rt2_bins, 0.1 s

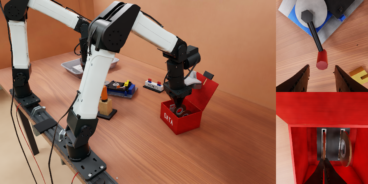R 404 -320 79, 19 -7 -98, -33 -95 0, 3. L 271 107 92, 0 0 -100, -37 -93 0, 35. Camera -183 -695 521, 60 62 -50, 72 -70 0

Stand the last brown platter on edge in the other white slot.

0 128 128 128 128 128 128 255 128 128 128 128 128 128 159
